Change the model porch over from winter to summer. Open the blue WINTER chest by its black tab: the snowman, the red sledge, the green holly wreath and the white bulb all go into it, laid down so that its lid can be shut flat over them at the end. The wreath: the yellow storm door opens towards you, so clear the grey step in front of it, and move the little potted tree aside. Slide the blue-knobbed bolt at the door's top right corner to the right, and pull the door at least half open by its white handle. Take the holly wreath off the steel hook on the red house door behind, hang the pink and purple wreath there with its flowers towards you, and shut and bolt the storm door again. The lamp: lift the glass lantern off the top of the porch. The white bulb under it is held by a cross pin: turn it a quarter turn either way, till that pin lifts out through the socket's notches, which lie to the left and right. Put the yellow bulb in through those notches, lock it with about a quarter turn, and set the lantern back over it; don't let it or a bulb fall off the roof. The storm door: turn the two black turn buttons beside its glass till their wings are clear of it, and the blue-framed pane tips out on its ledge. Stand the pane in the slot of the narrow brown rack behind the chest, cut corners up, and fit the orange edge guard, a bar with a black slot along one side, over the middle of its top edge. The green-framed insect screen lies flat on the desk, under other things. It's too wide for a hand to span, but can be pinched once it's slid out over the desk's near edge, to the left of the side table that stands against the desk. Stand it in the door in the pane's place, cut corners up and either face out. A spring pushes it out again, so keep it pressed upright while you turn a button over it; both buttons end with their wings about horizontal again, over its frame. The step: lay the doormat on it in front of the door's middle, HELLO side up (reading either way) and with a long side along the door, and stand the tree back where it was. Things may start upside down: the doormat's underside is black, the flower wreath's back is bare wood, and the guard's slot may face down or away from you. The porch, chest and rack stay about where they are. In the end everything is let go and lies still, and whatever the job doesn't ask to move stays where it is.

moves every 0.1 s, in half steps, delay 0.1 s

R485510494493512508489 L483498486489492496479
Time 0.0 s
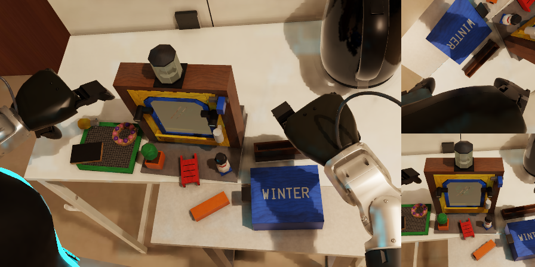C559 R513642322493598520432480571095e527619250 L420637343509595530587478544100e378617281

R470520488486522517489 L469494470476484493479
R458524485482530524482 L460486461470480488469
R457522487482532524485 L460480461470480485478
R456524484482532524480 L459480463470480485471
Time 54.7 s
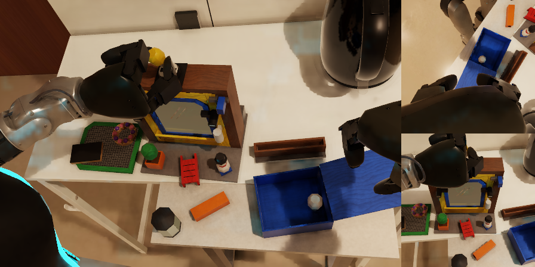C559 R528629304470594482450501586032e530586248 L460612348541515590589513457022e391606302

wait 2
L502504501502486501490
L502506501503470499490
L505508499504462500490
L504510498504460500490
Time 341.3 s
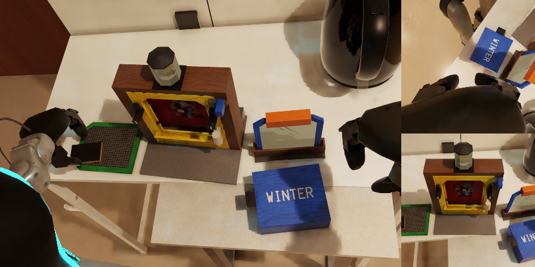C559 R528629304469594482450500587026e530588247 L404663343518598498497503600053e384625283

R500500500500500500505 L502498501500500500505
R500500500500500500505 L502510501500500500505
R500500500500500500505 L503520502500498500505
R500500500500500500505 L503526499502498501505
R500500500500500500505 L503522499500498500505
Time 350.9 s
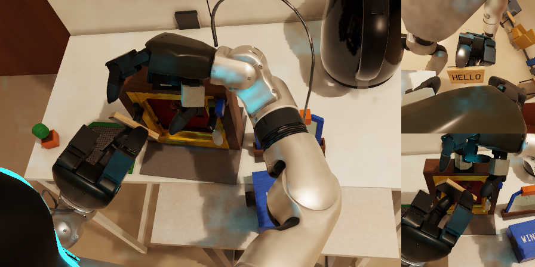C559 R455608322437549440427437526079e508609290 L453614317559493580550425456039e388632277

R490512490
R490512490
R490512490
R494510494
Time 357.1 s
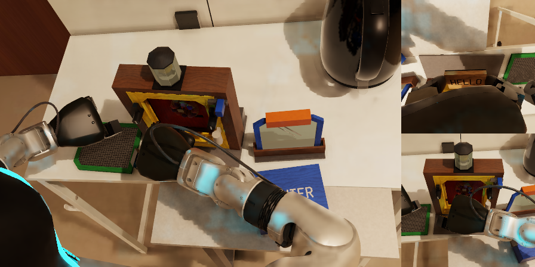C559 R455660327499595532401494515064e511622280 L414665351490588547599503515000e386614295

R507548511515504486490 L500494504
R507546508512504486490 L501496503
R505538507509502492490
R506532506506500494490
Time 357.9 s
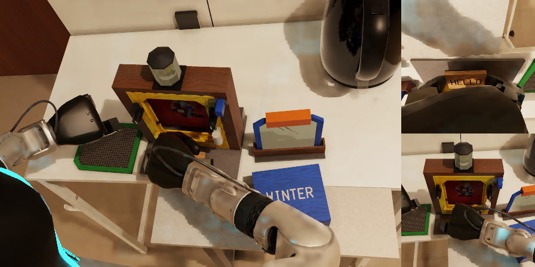C559 R457670331507591540402500518064e506626280 L414664352490587548599503515000e386614295

R500524500
R501522498
R500516496
R499512495
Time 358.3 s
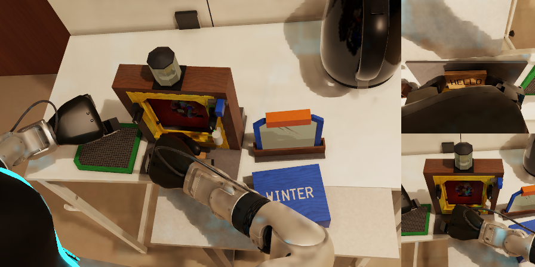C559 R457672332508591540402500518064e505627280 L414664352490587548599503515000e386614295

R497508494
R498508492
R496508491
R495508493
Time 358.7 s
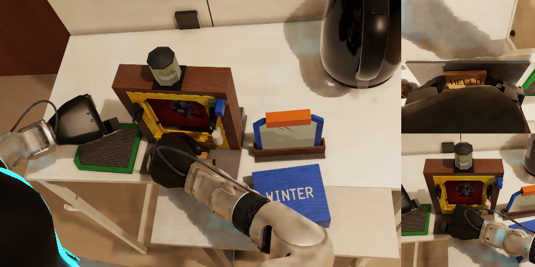C559 R457673332508591540402501518064e505627280 L414664352490587548599503515000e386614295

R496504495
R498502496
R499502497
R499502497
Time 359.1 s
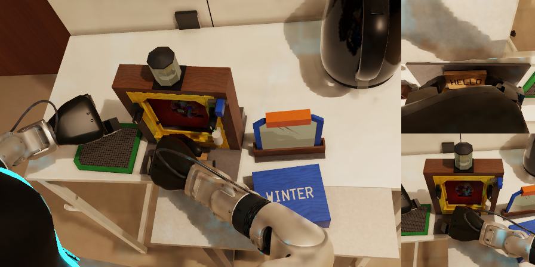C559 R457673332508591540402501518064e505627280 L414664352490587548599503515000e386614295

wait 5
R500502500
R501502503
R502502501500500500523
R502502501500500500523
R501502503500500500519
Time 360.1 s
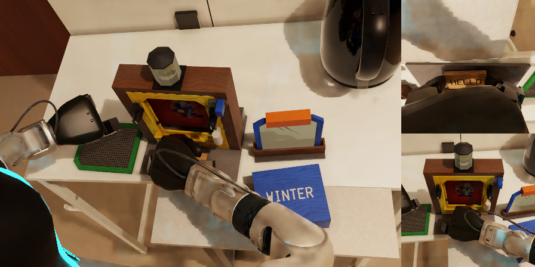C559 R457673332508591540402501518068e505627280 L414664352490587548599503515000e386614295

R502502501500500500512
R502502501500500500509
R502502501501500498507
R502500501501500498506
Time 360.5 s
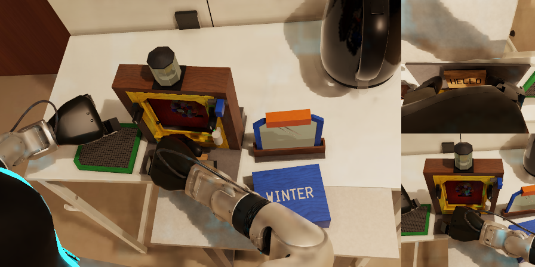C559 R457673332508591541402501517073e505627280 L414664352490587548599503515000e386614295

R502500501500500500506
R502502501498500499506
R502502501498500499506
R502500501500500500506
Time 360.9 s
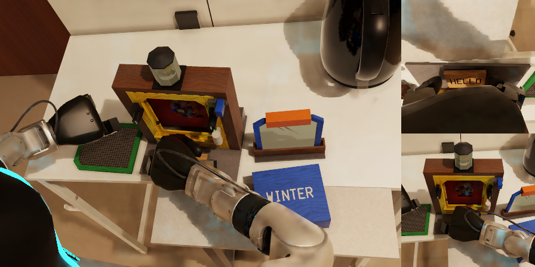C559 R457673332508591541401501517074e505627280 L414664352490587548599503515000e386614295

R502500501500502500506
R502500501500502500505
R500478488500502500505 L497506501
R497454477500502500505 L496512502
R493436464500500504500 L496512502
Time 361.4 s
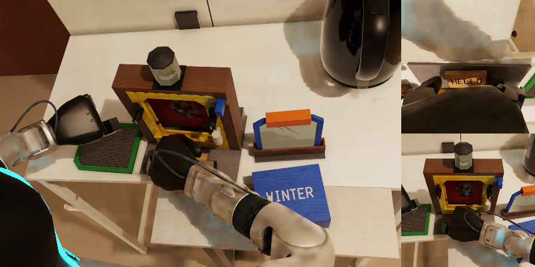C559 R458671329510591539402503517075e507627279 L413664352490587548599502516000e386614295

R497428461500502507500 L500508500
R519434463494508510490
R537440464490510513490 L503502499
R551446467489514515493 L503502499
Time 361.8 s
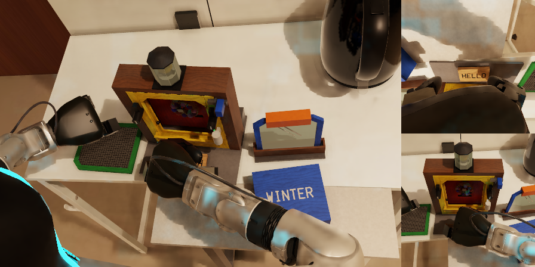C559 R463662322510593535402503522073e515623275 L413665352490587548599502516000e387615295

R553448468488514516488 L503502499
R555450469487516515490
R555450472487516515493
R555452472487516515488
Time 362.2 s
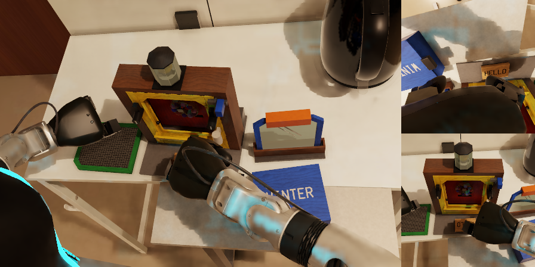C559 R475655316508597524405500533063e524616267 L413666352490587547599503516000e387615295

R555454472487516515490
R556454475488518514493
R558454476489518515489
R559454478488520516490
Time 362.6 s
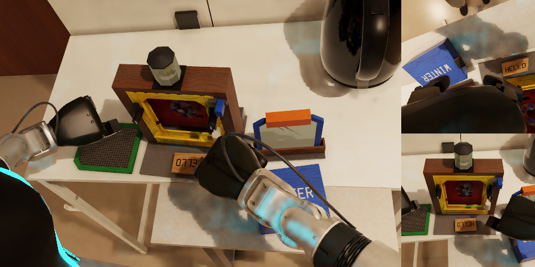C559 R487649311505599513410499544052e530606258 L413665352490587548599503516000e387615295

R558458480488520516493
R558458483488520516489
R563460483487522515490
R558464487488522514493
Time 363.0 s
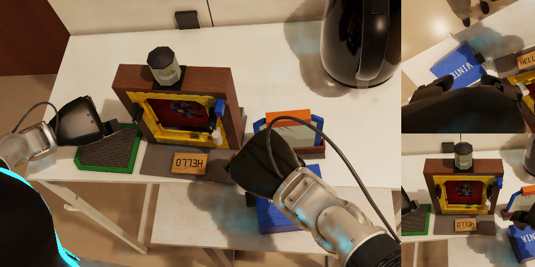C559 R498643306499600503417498555040e531595251 L413665352490587548599503516000e387615295

R560464488488524516492
R566462489486526517493
R557466493489522515495
R558466496489524515500
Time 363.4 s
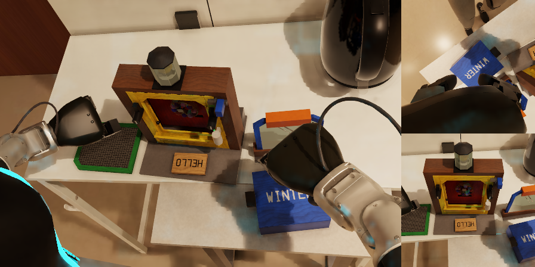C559 R509638304491599493425498567034e530588246 L413665352490587548599503516000e387615295

R562464496489526515500
R553468500491524511500
R549470503493522512500
R546472504494522510500
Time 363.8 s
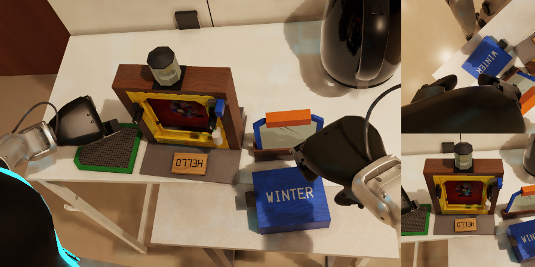C559 R517635302482597486434499575033e530586245 L413665352490587548599503516000e387615295

R547472506494522510500
R535476507495518509500
R531478506496516507500
R527480509499514506500
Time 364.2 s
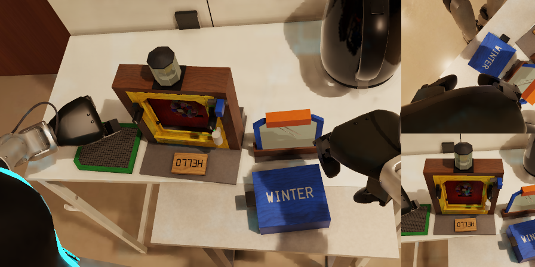C559 R523633302476595481442501581033e530587246 L413665352490587548599503516000e387615295

R525480509500514504500
R525480509501512505500
R523478508502512504500
R523478508502512504500
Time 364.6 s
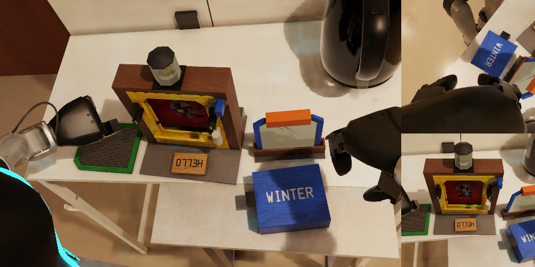C559 R526632303472594480446502584033e530588247 L413665352490587548599503516000e387615295

R520480509502510504500
R516482509503508502500
R509484508504506500500
R508484507505504499500
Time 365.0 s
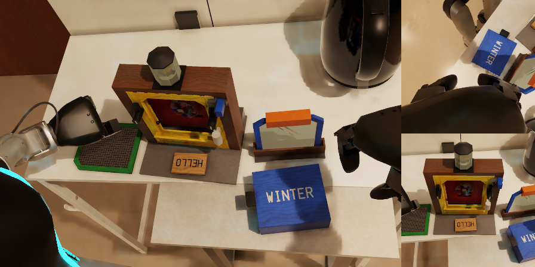C559 R527631303470593478448503585033e530588248 L413665352490587548599503516000e387615295

R507484508507504500500
R507484508507504500500
R506488506505504499500
R504492505
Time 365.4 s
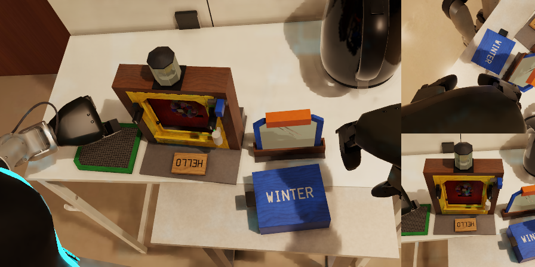C559 R528630303470593481449502586033e530588247 L413665352490587548599503516000e387615295

R502496504
hold
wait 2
L500510500
L500520500
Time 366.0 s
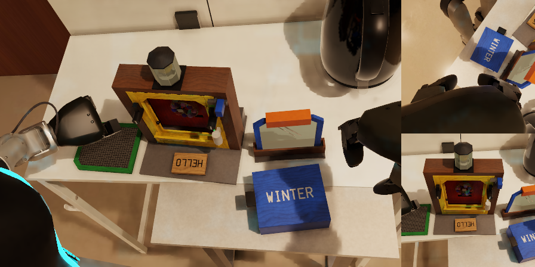C559 R528629304470594482450501587033e530588247 L413666352490587548599502515000e387615295

L499522502
L497516501
L497512501
L497514501
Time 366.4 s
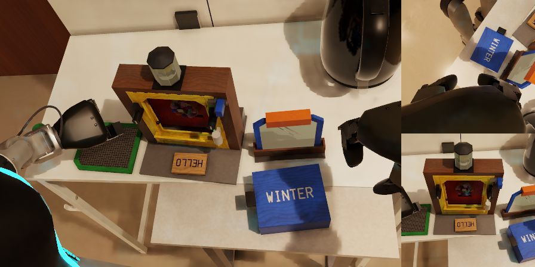C559 R528629304470594482450501586033e530588247 L414669352490587548599502516000e389617296

L498514499
L497514498
L497514498
L498512499
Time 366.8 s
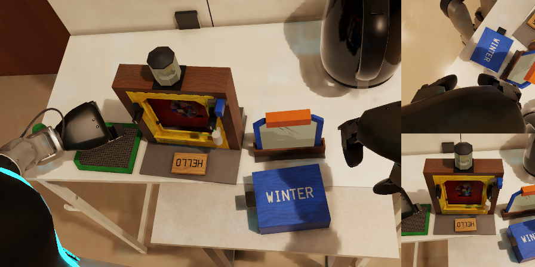C559 R528629304470594482450501586033e530588247 L414671352491587548599502516000e390618296

L497508498
L498506496
L498506496
L498506496
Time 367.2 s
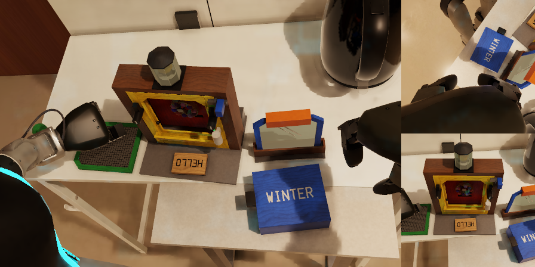C559 R528629304470594482450501586033e530588247 L414671353491587549599502515000e391619297

L498506496
L499506495
L498506496
L498506496
L498506496
L500504496
L499504497
L499504497
L499504497
L502502497
L502502497
L501502498
hold
L499504497
L502502497
L502508497
L501512498
L499512497
L500510496
L500510493
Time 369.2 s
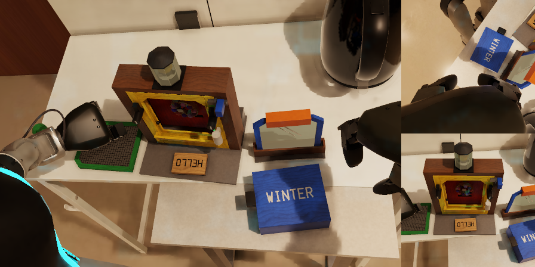C559 R528629304470594482450501586033e530588247 L414671353492586550599500515000e391619297

L500510493
L500510493
L500510493
L500510493
L500510493
L500510493
L500510493
L500510493
L500510493
L500510493
L500510493
L500510493
L499508486
L499506478
L496508467
L495508460
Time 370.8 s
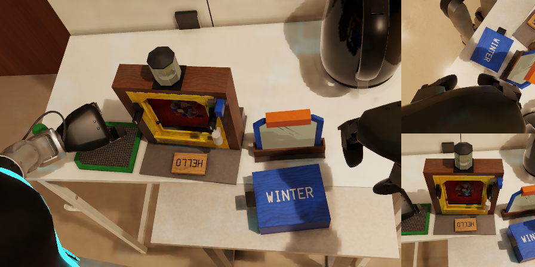C559 R528629304470594482450501586033e530588247 L413671352491585551599502515000e389619295

L496508459
L499508458494500499500
L500508456494500499500
L500508456494500499500
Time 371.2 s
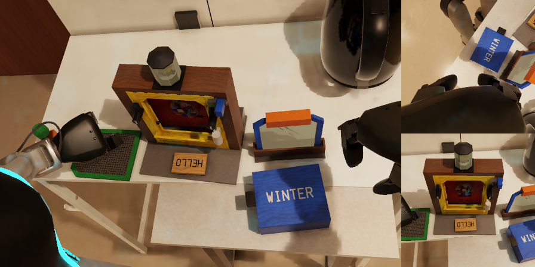C559 R528629304470594482450501586033e530588247 L412671346490585551599502516000e385618291

L502508457495500497500
L501508462495500497500
L501506466492500498500
L501508475492500498500
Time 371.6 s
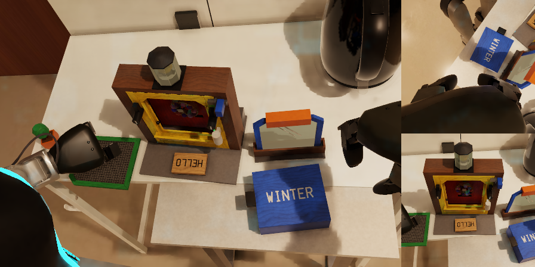C559 R528629304470594482450501586033e530588247 L412671341490585551599502516000e382617287

L501508475492500498500
L499508474
L500508472494500499500
L500508472
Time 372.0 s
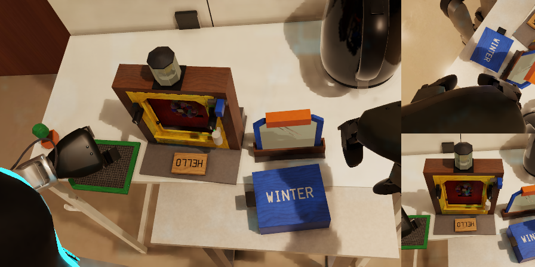C559 R528629304470594482450501586033e530588247 L412671339490585551599502516000e381617286

L499508478
L498506483494500499500
L499508486494500499500
L499508486494500499500
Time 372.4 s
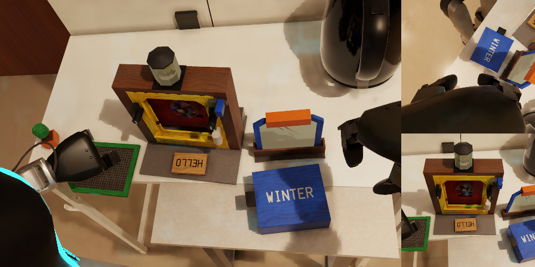C559 R528629304470594482450501586033e530588247 L412671338490585551599502516000e380616285

L498508487
L498508487494500499500
L500506488
L499506490
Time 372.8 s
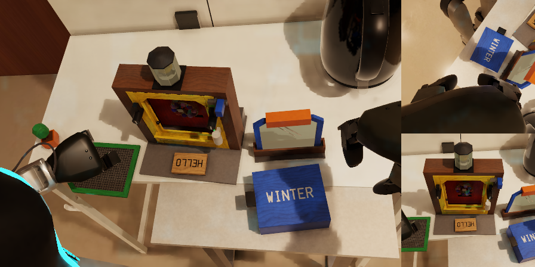C559 R528629304470594482450501586033e530588247 L412671337491586551599501516000e380616285

L499506490
L498506492
L500506493
L500506493
L498506492
L498506492
L500506493
L500506493
L498506492
L498506492
L500486484493504505514
L502468473488506509506
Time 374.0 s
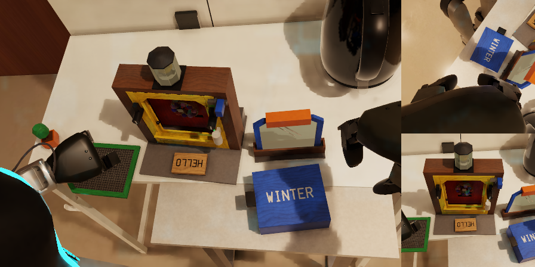C559 R528629304470594482450501586033e530588247 L411671336489587549599503516000e379615284

L510464459482512515506
L520460461484516516507
L521466464485520522510
L522470466486522524510
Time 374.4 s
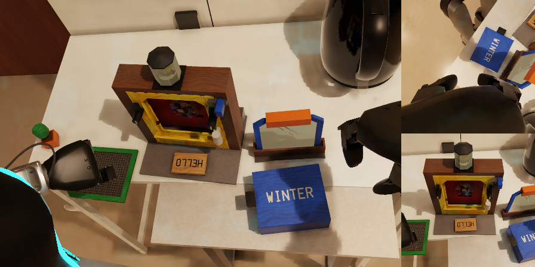C559 R528629304470594482450501586033e530588247 L412668327480591536598519505002e376609284

L520476470489524528513
L518480473493524528512
L515486478498526531514
L513488482502526533512
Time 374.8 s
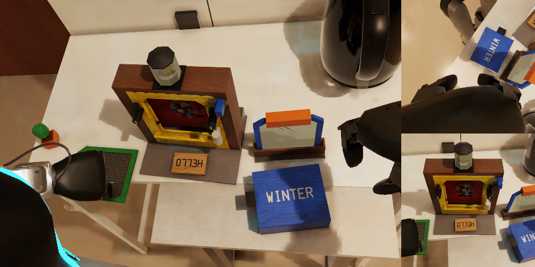C559 R528629304470594482450501586033e530588247 L414666320468589531592537488010e377606286

L513492489506526534514
L518494489505526531512
L517498494510526531513
L516500496513528530511
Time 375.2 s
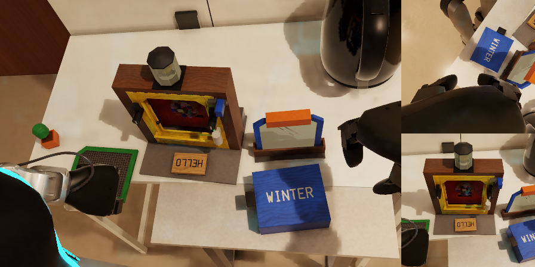C559 R528629304470594482450501586033e530588247 L415667316454580538578557474018e379607288

L517502498515528530513
L518502501518528529511
L520502502519526527510
L520502505522526526508
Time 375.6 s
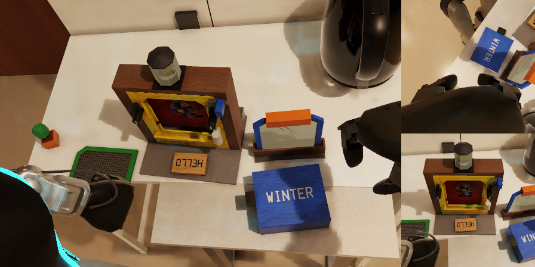C559 R528629304470594482450501586033e530588247 L417669313447567551560573467024e382611292

L519504506524526527507
L518504508524526526506
L515500511517518514506
L514500512518516513506
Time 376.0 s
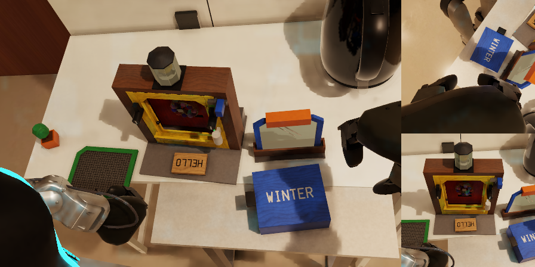C559 R528629304470594482450501586033e530588247 L419671312446553565542585466026e387616294

L515502513522518515506
L518500513519516511505
L514500515523518513505
L516502516526520515505
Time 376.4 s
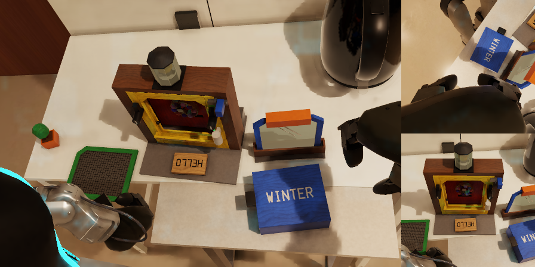C559 R528629304470594482450501586033e530588247 L420672313448541575529591471027e390620295

L514500515522516510505
L509498512512506503505
L507496508505502499505
L509496508503500495505
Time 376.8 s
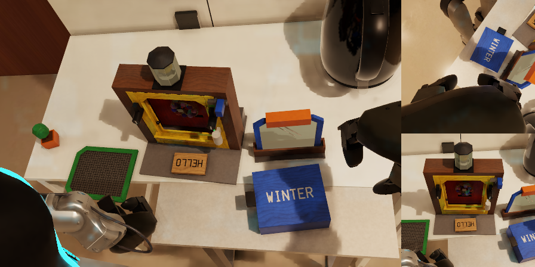C559 R528629304470594482450501586033e530588247 L421673314450531581521595477027e392622295

L510496506503500495505
L510494506503500495505
L510494506503500495505
L507496504502500497505
